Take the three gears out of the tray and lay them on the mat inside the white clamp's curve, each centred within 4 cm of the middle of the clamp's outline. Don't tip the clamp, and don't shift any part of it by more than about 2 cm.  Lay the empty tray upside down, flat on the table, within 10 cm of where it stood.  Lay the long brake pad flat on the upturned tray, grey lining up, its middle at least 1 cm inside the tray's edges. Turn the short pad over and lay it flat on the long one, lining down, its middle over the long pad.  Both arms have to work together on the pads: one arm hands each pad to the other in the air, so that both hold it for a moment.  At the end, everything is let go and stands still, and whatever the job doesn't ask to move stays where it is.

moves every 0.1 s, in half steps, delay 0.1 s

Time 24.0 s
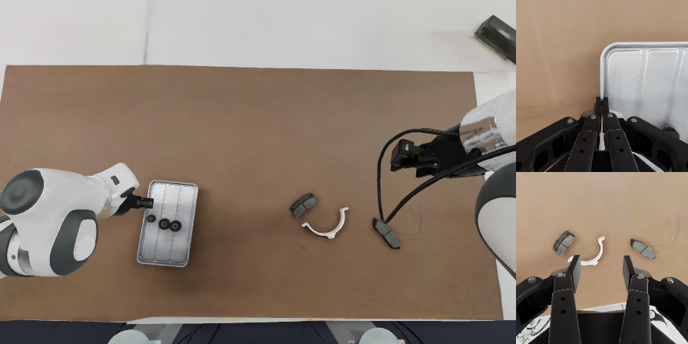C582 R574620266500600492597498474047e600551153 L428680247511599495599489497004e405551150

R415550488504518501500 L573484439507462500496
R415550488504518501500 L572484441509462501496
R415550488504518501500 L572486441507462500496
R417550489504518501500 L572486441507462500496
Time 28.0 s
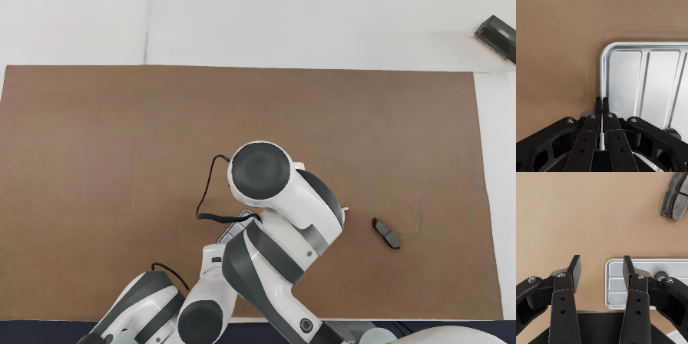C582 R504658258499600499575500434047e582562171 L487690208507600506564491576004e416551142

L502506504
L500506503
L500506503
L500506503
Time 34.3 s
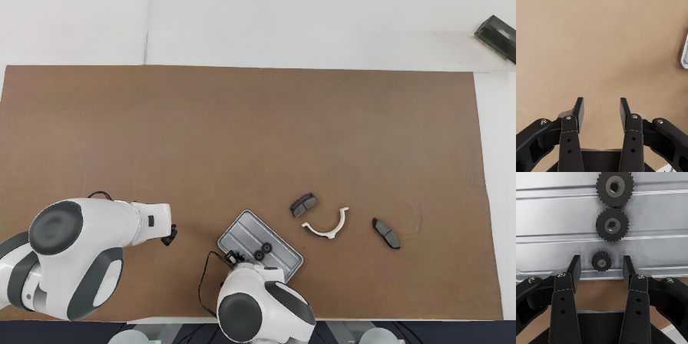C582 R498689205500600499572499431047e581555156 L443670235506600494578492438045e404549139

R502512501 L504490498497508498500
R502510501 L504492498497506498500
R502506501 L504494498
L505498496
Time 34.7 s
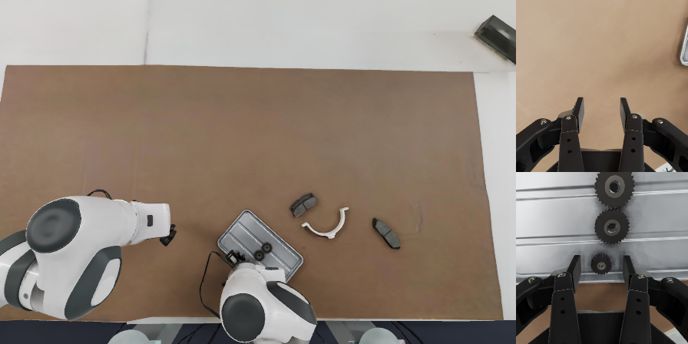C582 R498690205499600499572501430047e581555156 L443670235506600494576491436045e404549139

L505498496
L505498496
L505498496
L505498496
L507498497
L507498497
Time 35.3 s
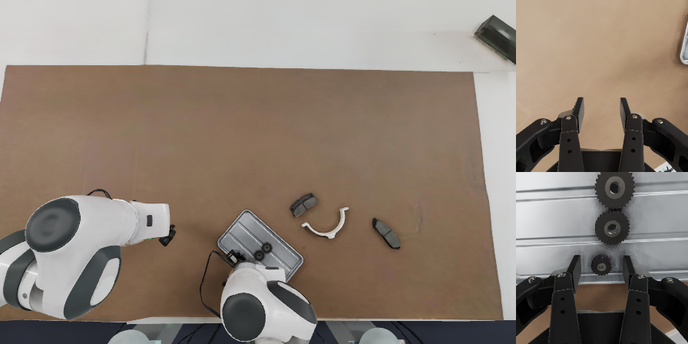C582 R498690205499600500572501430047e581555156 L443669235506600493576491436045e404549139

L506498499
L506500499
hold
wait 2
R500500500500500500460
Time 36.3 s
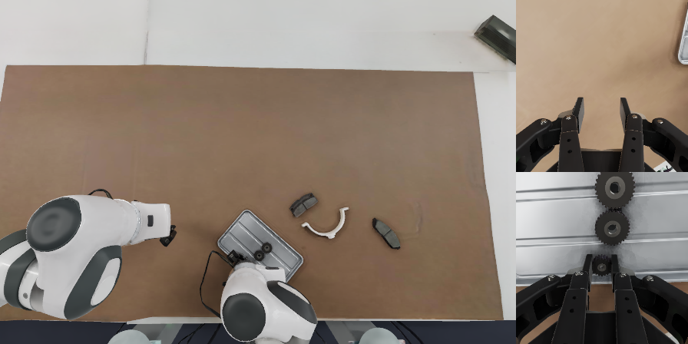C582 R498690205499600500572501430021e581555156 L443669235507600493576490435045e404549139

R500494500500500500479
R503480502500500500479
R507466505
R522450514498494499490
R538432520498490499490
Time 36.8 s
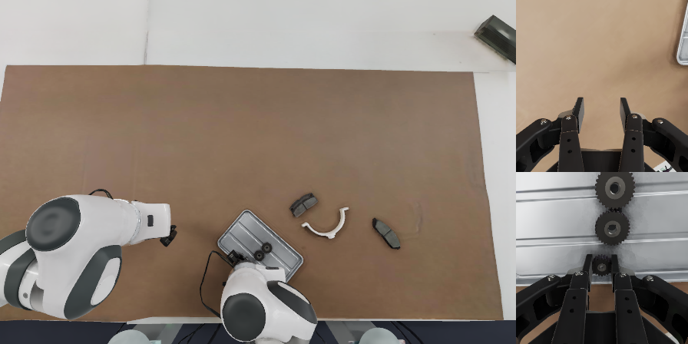C582 R498690205498600500572501430021e581555155 L444669235507599493576490435045e404549139

R561428529498478499490
R577430533497468500490
R590442532496462502490
R598452528494458501490
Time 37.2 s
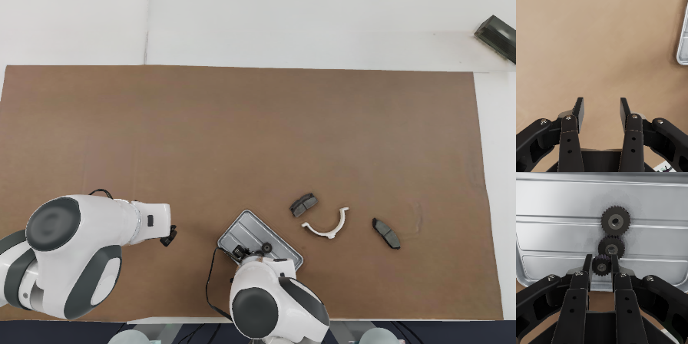C582 R505683211499600501579501438021e585553152 L444669235507599493576490435045e404549139

R600462525496456499490
R597466523494454501490
R595470521496454502490
R593472522496454502490
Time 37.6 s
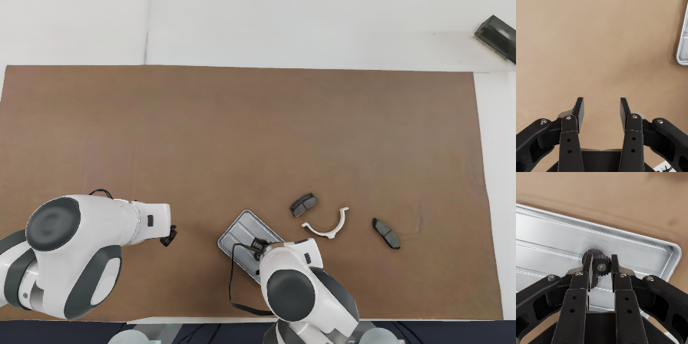C582 R518680219500600501590500457021e590551148 L444669235507599493576490435045e404549139

R593476522496454502490
R590478522495454504490
R590480522495454504490
R589482524495454504490
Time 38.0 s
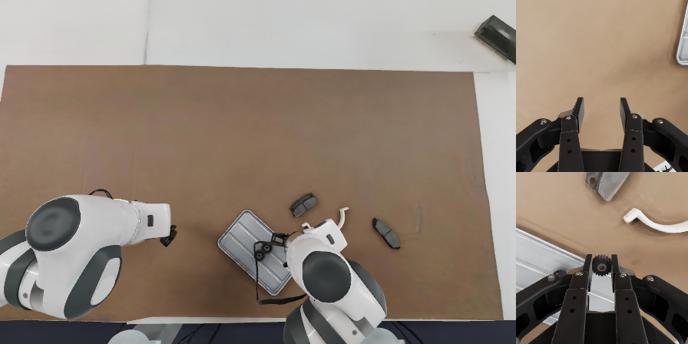C582 R532679225501600500598499479021e593550146 L444669235507599493576490435045e404549139

R587488523495454504490
R584492523497454505490
R581500524497460505490
R577508523498464506490
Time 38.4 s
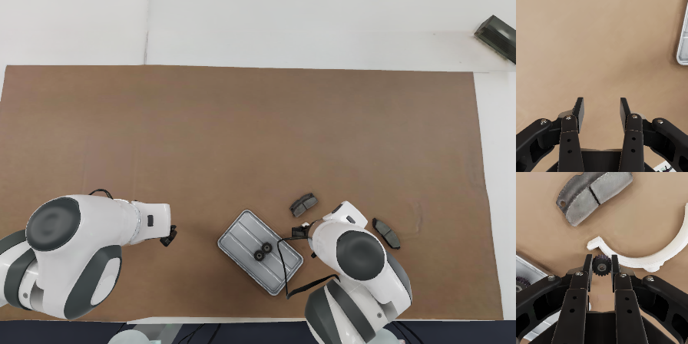C582 R545680232502600499600498502021e596549146 L444669235507599493576490435045e404549139

R552504513498474506490
R539516508498482506490
R528524505498488506490
R519524504497490505490
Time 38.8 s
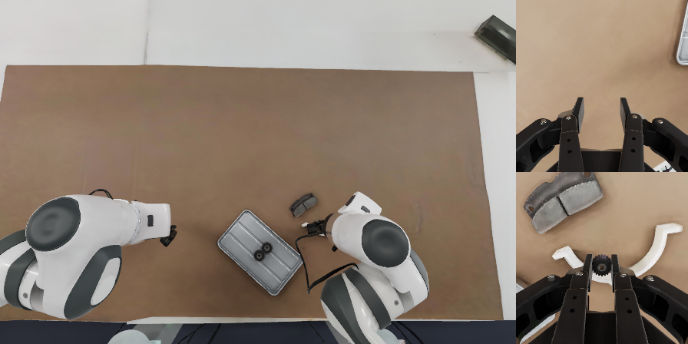C582 R554682235502600500599498514021e597550147 L444669235507599493576490435045e404549139

R515530503497494505490
R509532501498494503490
R504528501498496503490
R506524495498494503490
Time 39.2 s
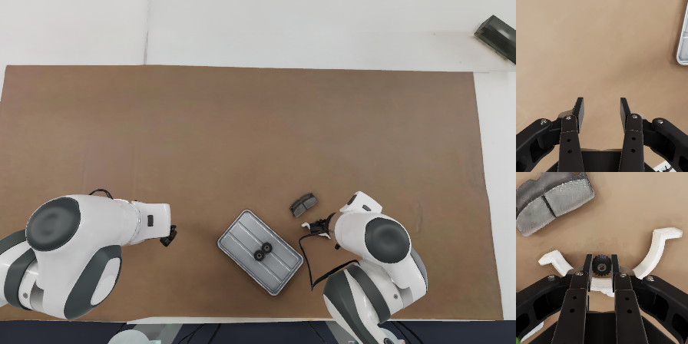C582 R556687235501600499599499515021e597550149 L444669235507599493576490435045e404549139

R510516493498494503490
R511512491
R513508489
R514504488
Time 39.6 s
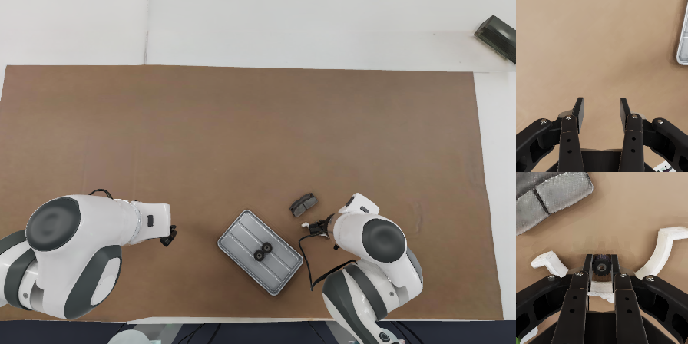C582 R557690234501600499599499515021e596551151 L444669235507599493576490435045e404549139

R513502489
R511498491
R510496493
R509494494
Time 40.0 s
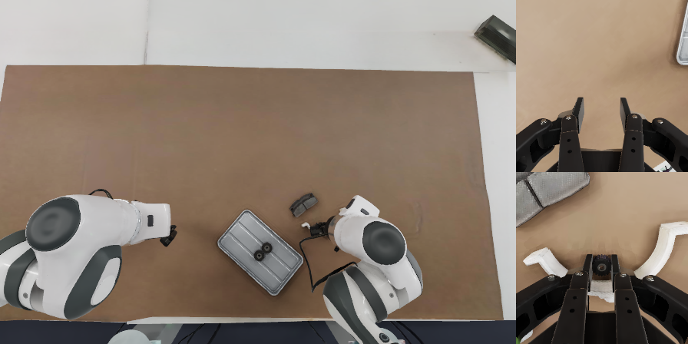C582 R558691233501600499599499515021e596551151 L444669235507599493576490435045e404549139

R509494494
R509494494
R509494494
R509494494
R507494493
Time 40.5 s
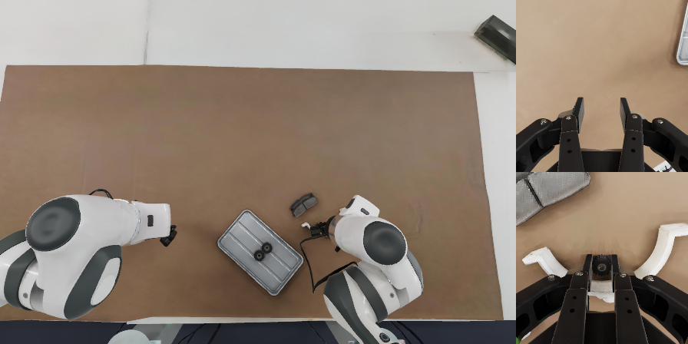C582 R558691233501600499599499517021e596550151 L444669235507599493576490435045e404549139

R505494493
R499494494
R493494495
R490494497
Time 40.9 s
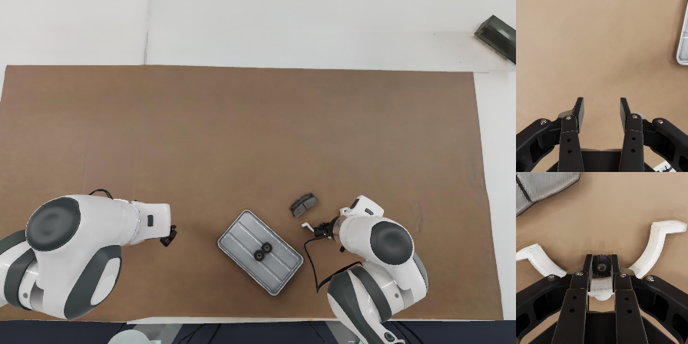C582 R560691233500600498598500518021e597550150 L444669235507599493576490435045e404549139

R490494497
R491494499
R494494501
R496496502
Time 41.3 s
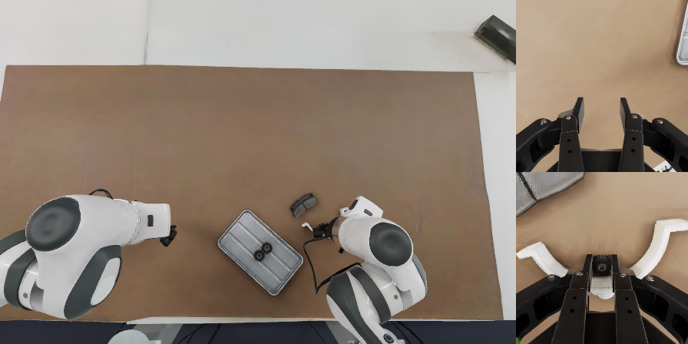C582 R559691232500600498598500518021e597550150 L444669235507599493576490435045e404549139

R497496500
R497496500
R497496500
R497496500
R497496500
R497496500
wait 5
R500500500500502500514
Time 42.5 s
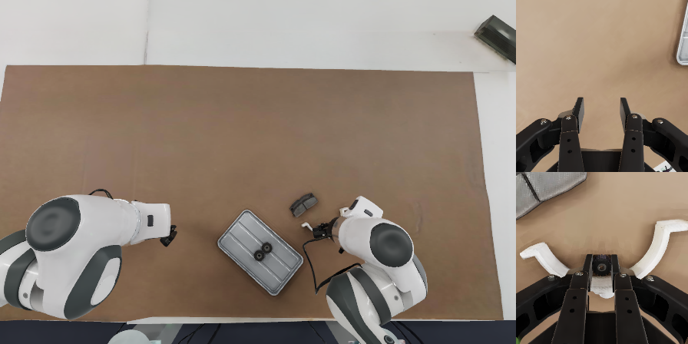C582 R559691232500600499598501518021e597550149 L444669235507599493576490435045e404549139

R500500500500502500509
R500502500500502500509
hold
R500494500
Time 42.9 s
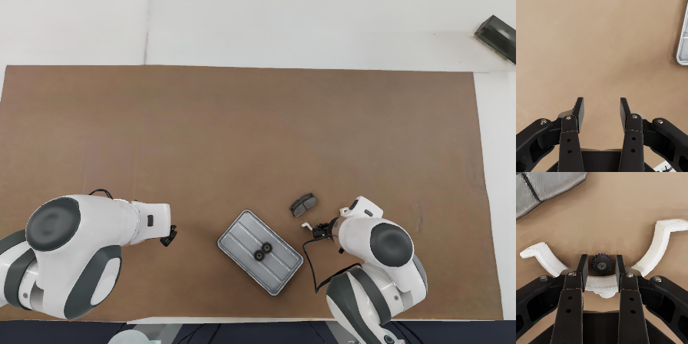C582 R559691232500600499598501517031e597550149 L444669235507599493576490435045e404549139

R500488500
R494468498
R490450497
R470438491500512500524
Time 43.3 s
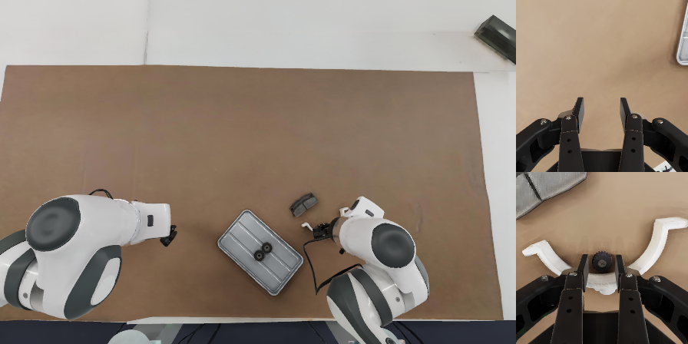C582 R559688232500600498599501517030e597549147 L444669235507599493576490435045e404549139

R452434488500520500524
R432444481501536498523
R417456478501546498510
R408470474500552500500
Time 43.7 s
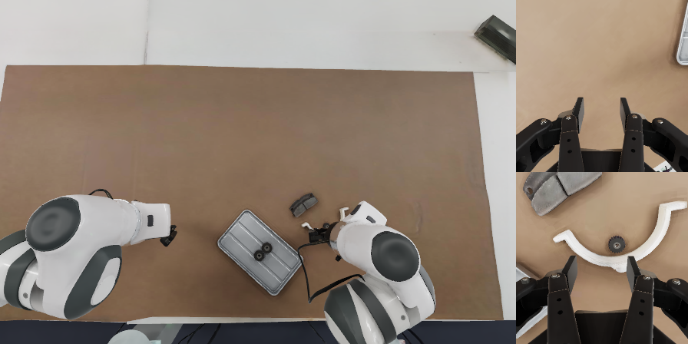C582 R551679228500600499600500503054e598548141 L444669235507599493576490435045e404549139

R405480474498556499500
R406488477498558499500
R405492479498558499500
R404500480499558502500
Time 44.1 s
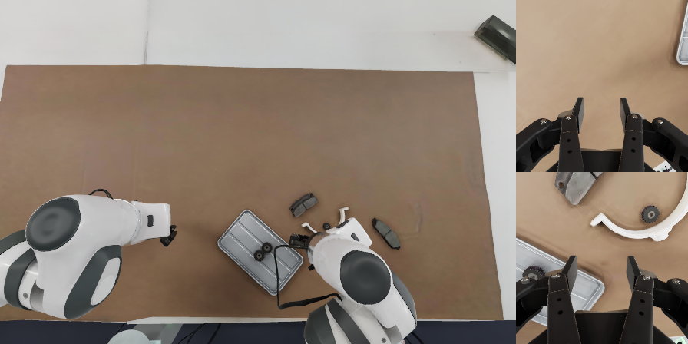C582 R540676223500600499598500479054e596548138 L444669235507599493576490435045e404549139

R401508481497558500500
R400522482497558500500
R396530484496558502500
R402544489497552500500
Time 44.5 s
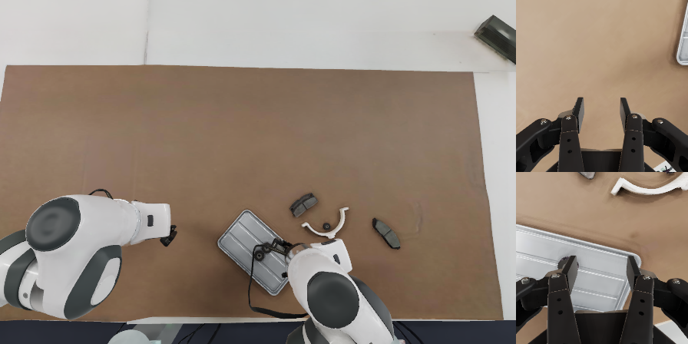C582 R527675217499600500588501452054e594549139 L444669235507599493576490435045e404549139

R412552496497544500500
R429550506498532499500
R445554515501520498500
R456552520501514498500
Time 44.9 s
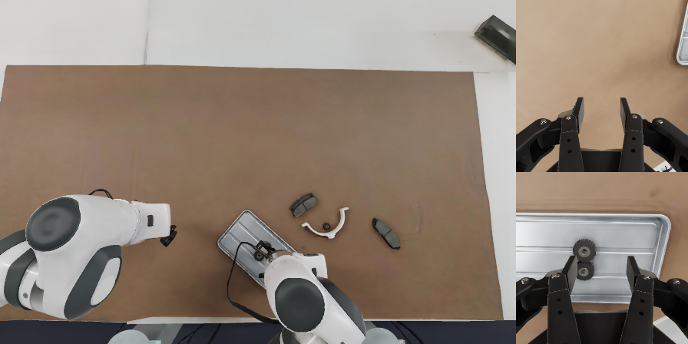C582 R517679213498600498575500434054e591550144 L444669235507599493576490435045e404549139

R462550519503510500500
R467544518503506500500
R472540519
R474536519
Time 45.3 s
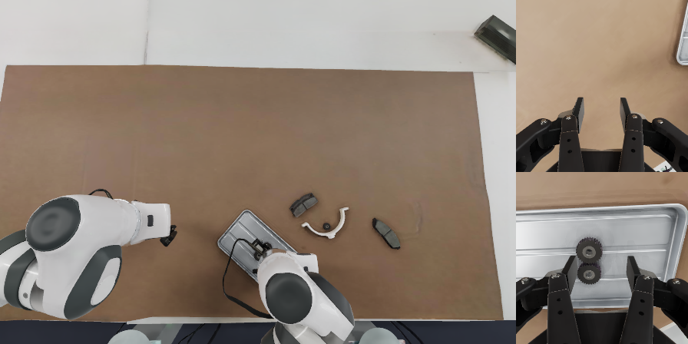C582 R515684213498600497572500431054e589551149 L444669235507599493576490435045e404549139

R476536520
R479534519
R479534519
R479536519
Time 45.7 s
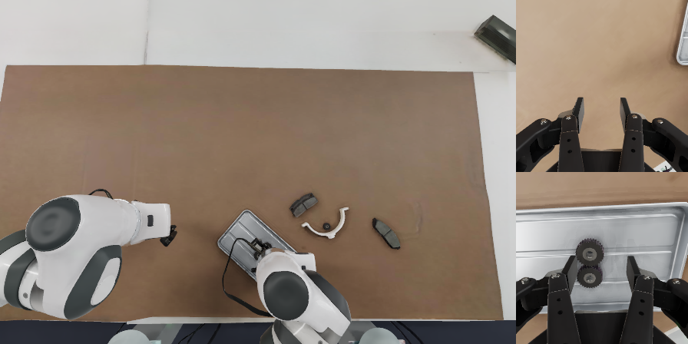C582 R514686213498600497572500431054e588552151 L444669235507599493576490435045e404549139

R480532520
R482528519
R482524519
R482522519
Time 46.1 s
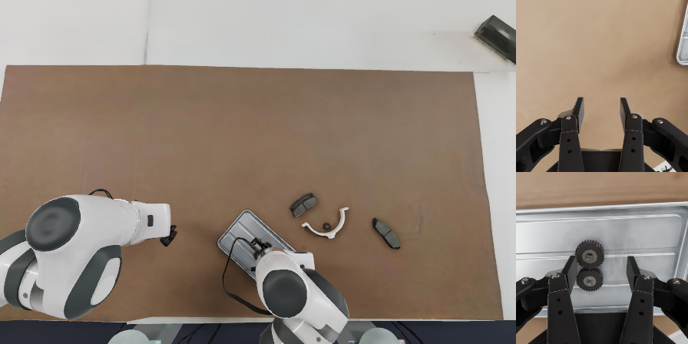C582 R514688212498600497572499431054e587552152 L444669235507599493576490435045e404549139

R480520520
R480520520
R482520519
R482520519
R482520519
R482520519
R482520519
R483520517
R488518513
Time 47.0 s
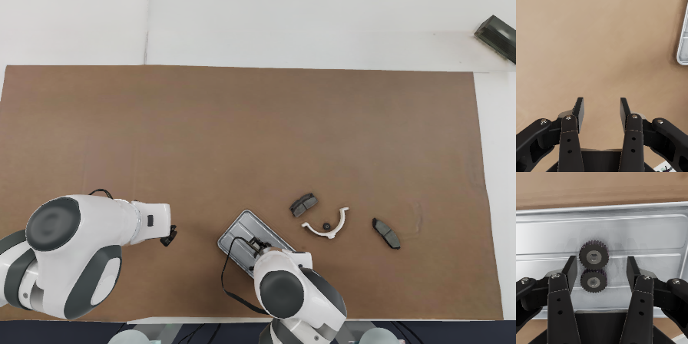C582 R513689214498600499572500431054e587553153 L444669235507599493576490435045e404549139

R495512511
R500504507
R501498506
R502496504
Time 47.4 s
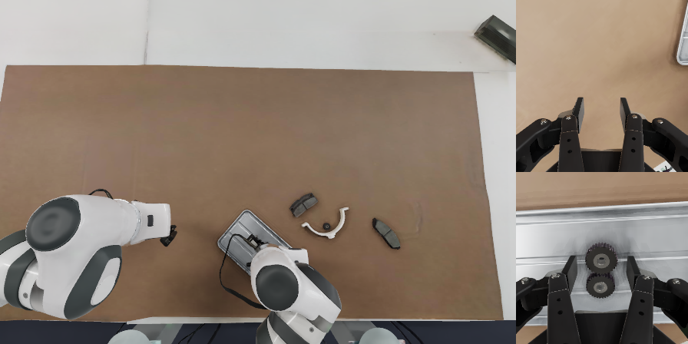C582 R511691215498600498572500430054e585554156 L444669235507599493576490435045e404549139

R502496504
R503498502
R503498502
R503498502
R503498502
R503498502
R503498502
R503498502
hold
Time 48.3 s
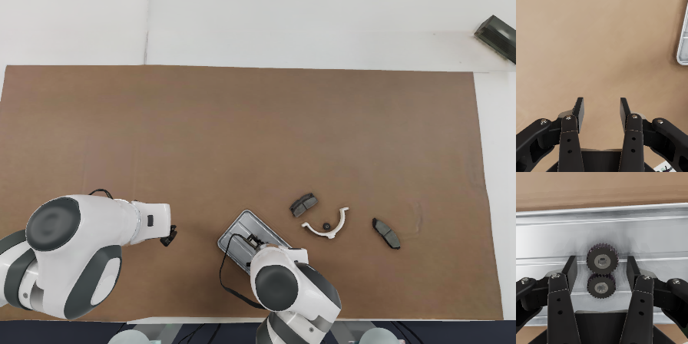C582 R511691215499600499572500431054e585554156 L444669235507599493576490435045e404549139

hold
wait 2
R500496500500500500460
R500496500500500500460
R501496498500500500460
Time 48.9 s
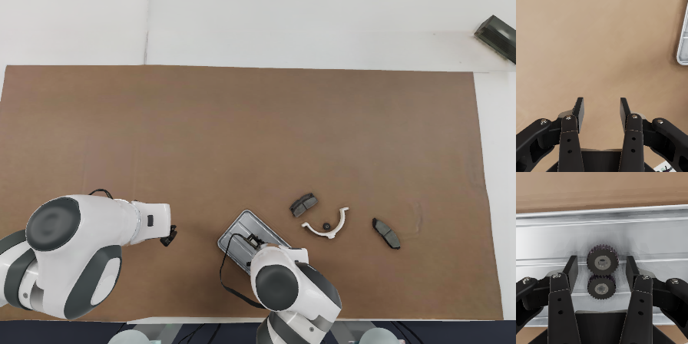C582 R512691215499600499572500430037e585554156 L444669235507599493576490435045e404549139

R500498500500500500463
R500498500500502500469
R500496500500502500469
R504482501500500500469
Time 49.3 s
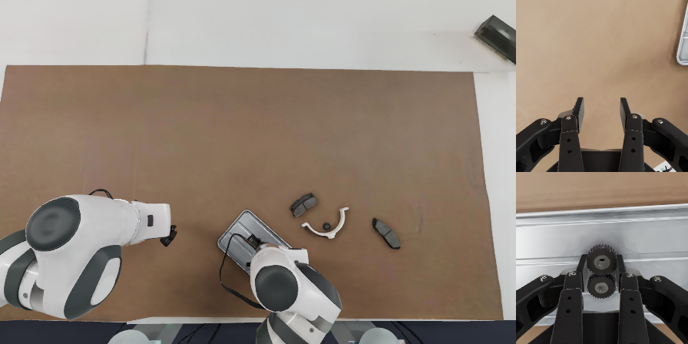C582 R512690215499600499572500430032e585554156 L444669235507599493576490435045e404549139

R508468503
R522450511
R540434516500494500490
R563432523498490499490
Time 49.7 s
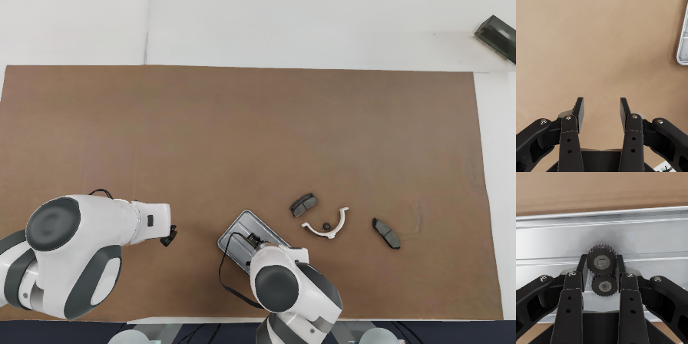C582 R512688217499600500571501430032e586554155 L444669235507599493576490435045e404549139

R579438527497486500490
R588450528494482501490
R595464526493482503490
R597476523493480503490
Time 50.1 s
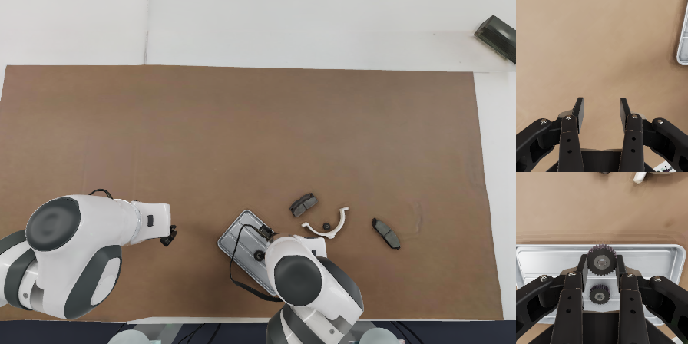C582 R521680224500600501576501435032e590551150 L444669235507599493576490435045e404549139

R596482520495480504490
R596486517495480504490
R594488516495480504490
R592492516495480504490
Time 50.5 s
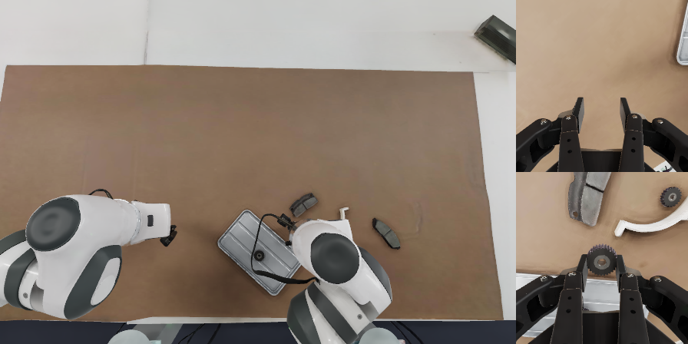C582 R535678232501600501581500442032e593550149 L444669235507599493576490435045e404549139

R590494518495480504490
R588502518495480504490
R586508517497482505490
R578520514497484505490
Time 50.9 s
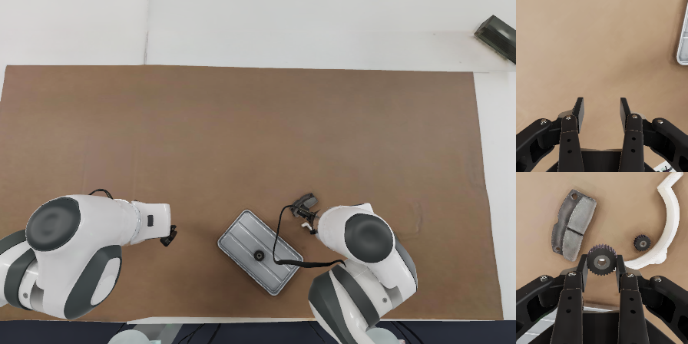C582 R548679238501600500586499449032e595550149 L444669235507599493576490435045e404549139

R567532513497486505490
R544530504497490505490
R527540500497492505490
R516546499498492506490
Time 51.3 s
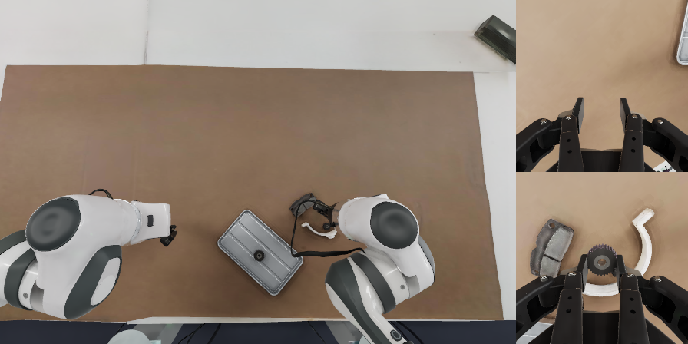C582 R558681242501600500588499453032e597550151 L444669235507599493576490435045e404549139

R511544498498494506490
R512542494498494503490
R511536488498494503490
R511530488498494503490
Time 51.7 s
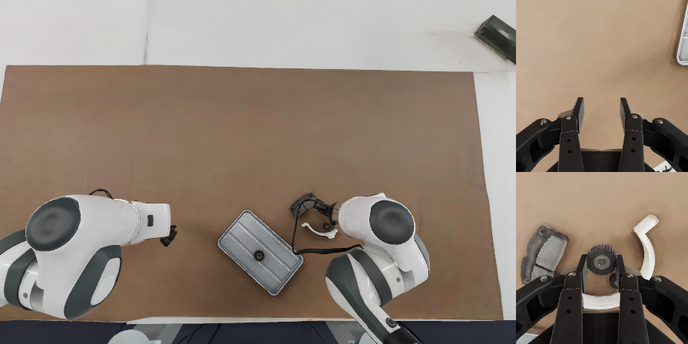C582 R559687242500600500589500454032e596551154 L444669235507599493576490435045e404549139

R512522484498494503490
R514518480
R515516479
R515514479
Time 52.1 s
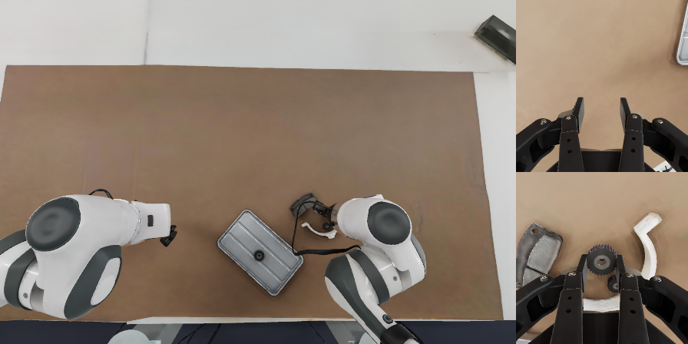C582 R559689241500600499589500454032e596552155 L444669235507599493576490435045e404549139

R516510477
R514506480
R513504485
R511500488
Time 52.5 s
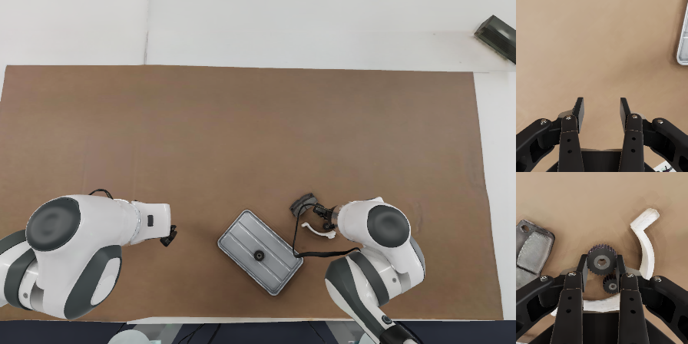C582 R560691239500600499589499454032e596552155 L444669235507599493576490435045e404549139

R511500488
R511500488
R511500488
R511500488
R511498488
R508498489
R504496491
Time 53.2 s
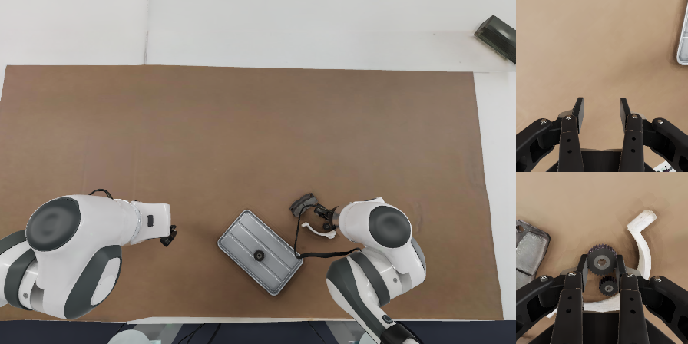C582 R561691239500600499590499455032e596552155 L444669235507599493576490435045e404549139

R503496490
R501494488
R501494488
R501494488
R501494488
R501494488
R500496490
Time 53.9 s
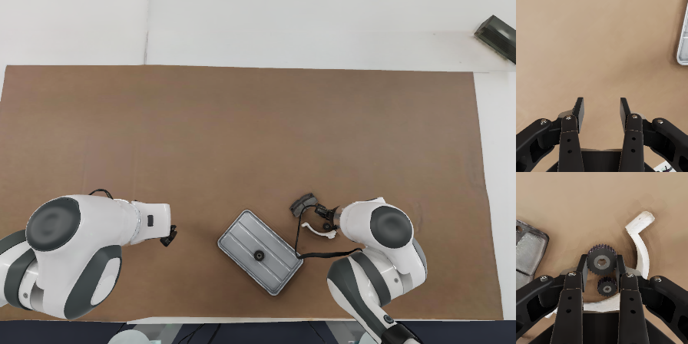C582 R561691239500600499590500456032e597552155 L444669235507599493576490435045e404549139

R497496493
R497496498
R496496499
R494496501
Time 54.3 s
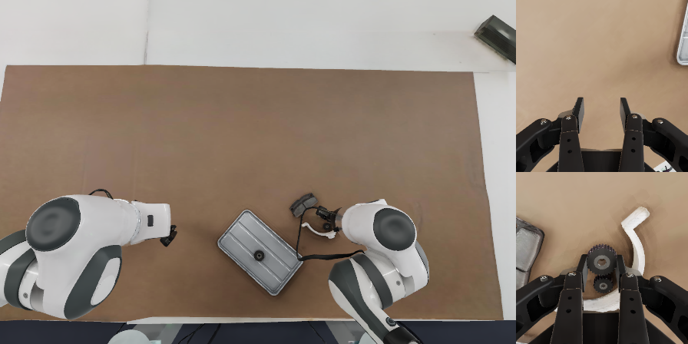C582 R562691238499600498590500456032e597551154 L444669235507599493576490435045e404549139

R494498501
R494498501
R494498501
R496498502
R496498502500500500514
R496498502500500500509
R497498500500500500509
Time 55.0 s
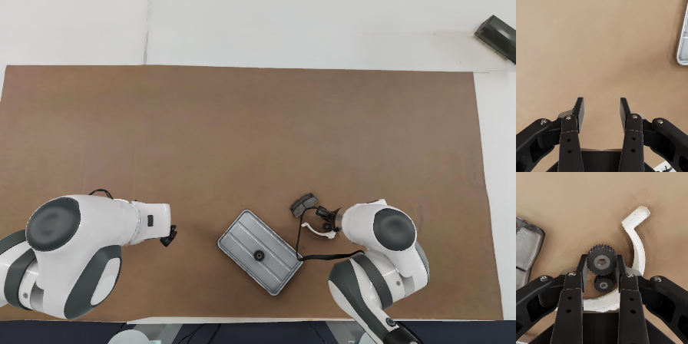C582 R562691238499600498590500456034e597551154 L444669235507599493576490435045e404549139

R497500500
R497492500
R497486500
R491466499
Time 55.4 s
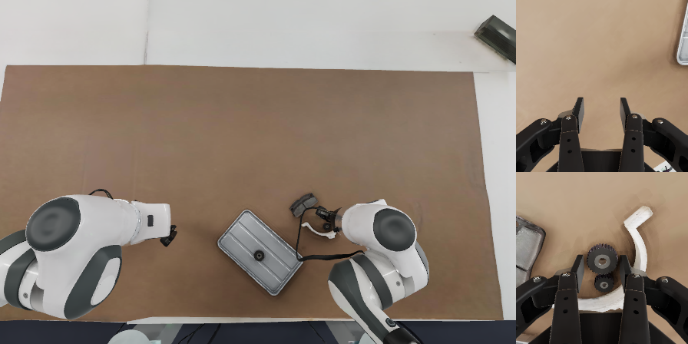C582 R561691238499600499590500456040e597551153 L444669235507599493576490435045e404549139

R487448493
R470438483
R456434476
R437442467498500499514
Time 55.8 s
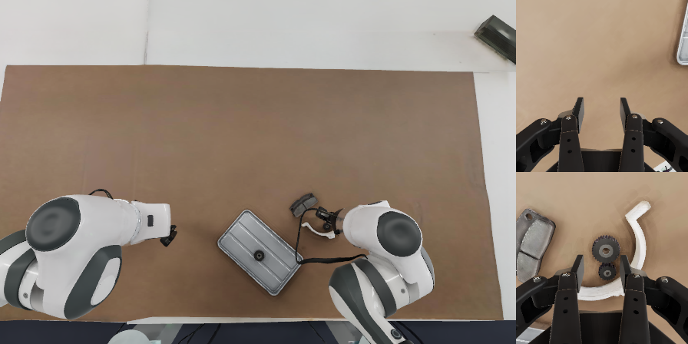C582 R559685237499600500590501456040e597550149 L444669235507599493576490435045e404549139

R422454461498502499514
R411466459498504499513
R408474456497506498500
R407482458496506499500
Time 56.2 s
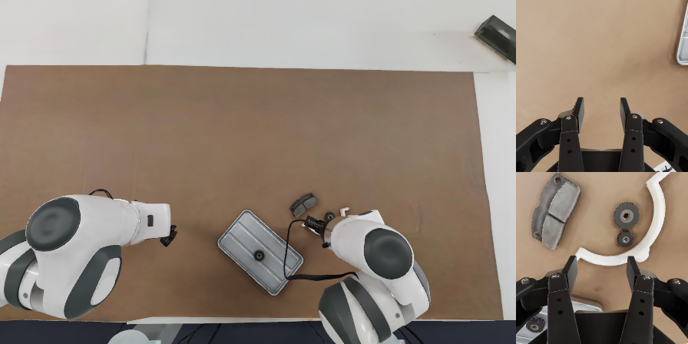C582 R549678231499600500591501458054e597549142 L444669235507599493576490435045e404549139

R407484461496506499500
R406486463496506499500
R406488463497508498500
R402494462496508499500
